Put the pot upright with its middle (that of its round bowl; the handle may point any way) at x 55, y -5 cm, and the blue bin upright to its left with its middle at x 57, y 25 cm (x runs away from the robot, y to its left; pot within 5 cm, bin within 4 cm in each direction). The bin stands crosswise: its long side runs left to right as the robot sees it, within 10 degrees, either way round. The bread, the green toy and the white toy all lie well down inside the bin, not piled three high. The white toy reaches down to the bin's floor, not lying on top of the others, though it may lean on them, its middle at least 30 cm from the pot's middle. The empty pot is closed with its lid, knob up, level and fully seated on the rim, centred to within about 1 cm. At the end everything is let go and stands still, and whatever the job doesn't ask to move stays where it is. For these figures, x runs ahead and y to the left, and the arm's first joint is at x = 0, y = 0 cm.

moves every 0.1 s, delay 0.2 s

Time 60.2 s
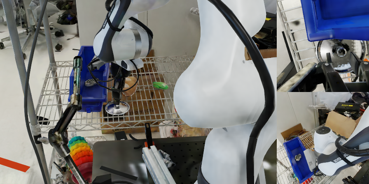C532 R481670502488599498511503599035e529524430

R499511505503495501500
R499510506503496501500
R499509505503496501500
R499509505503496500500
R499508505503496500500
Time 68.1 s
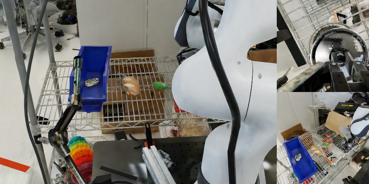C532 R558660505489599504532500595017e559512422

R497493495
R498498497
R498501499
R498503501
R498503502
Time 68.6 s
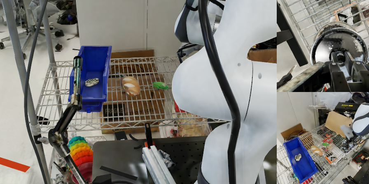C532 R558657503489599504532500595017e559510419

R498503502
R498503502
R498503502
R498503503
R498503503
R498503503
R499503503
R499503503
R499503503
R499503503
R499503503
R500503503
R500503503
R501503503
R501503503
R498508505
R495513507
R493517508
R494520509
R497517509
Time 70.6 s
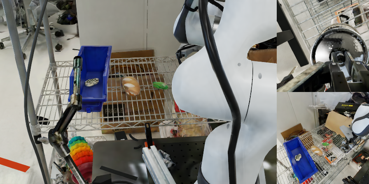C532 R556659502488599502531502595017e559511420

R500516509
R501514509
R502514509
R502513509
R502512508
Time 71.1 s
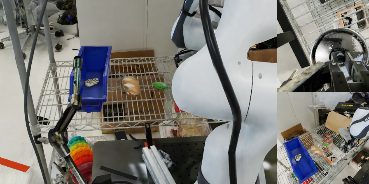C532 R555663503487599501531503595017e559513423

R502510508
R502509508
R502509508
R502509508
R501508507
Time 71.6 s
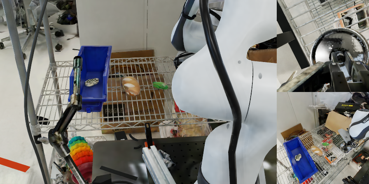C532 R555666503487599501531503595017e559515425

R501506507
R502505507
R502504508
R502503508
R502504507
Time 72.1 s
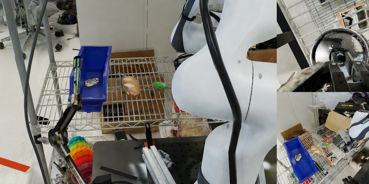C532 R555667503488599502531502595017e559516425

R502504507
R502504506
R502504507
R502504507
R502504507
R502504506
R501504506
R501504505
R501503505
R501503505
R501502505
R501502504
R501502504
R501502504
R501502504
R501502504
R501502503
R500502502
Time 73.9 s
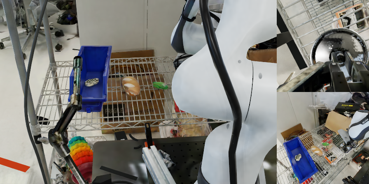C532 R556667504488599503531501595017e559516426

R500502502
hold
hold
hold
hold
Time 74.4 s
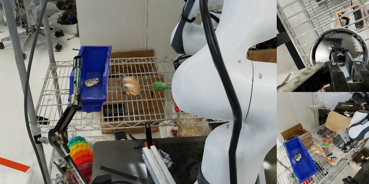C532 R556667505488599504531500595017e559516426

hold
hold
hold
R500501499499500500521
R500501499499500500521
R500501499499500500521
